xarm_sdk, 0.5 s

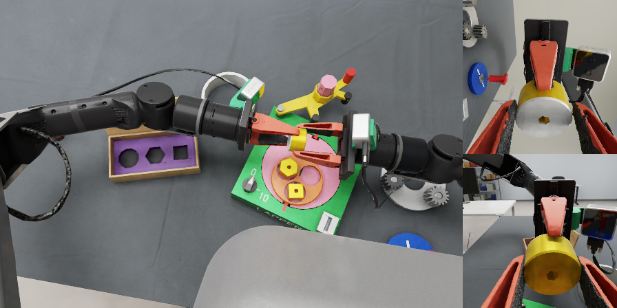R 389 -17 206, 2 100 0, 100 -2 0, 41. L 389 8 211, -10 -99 0, 0 0 100, 44. Camera 160 73 787, 31 4 -95, 13 -99 0
right.set_servo_cartesian([388.6, -17.3, 205.9, 60.0, -89.9, -151.0])
right.set_gripper_position(355)
left.set_servo_cartesian([389.1, 7.9, 210.8, 90.1, 0.0, -5.9])
left.set_gripper_position(380)

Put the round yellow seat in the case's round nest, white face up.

right.set_servo_cartesian([388.5, -17.5, 205.4, -37.0, -89.9, -54.3])
right.set_gripper_position(477)
left.set_servo_cartesian([387.7, 6.9, 211.2, 90.2, 0.3, -6.0])
left.set_gripper_position(235)
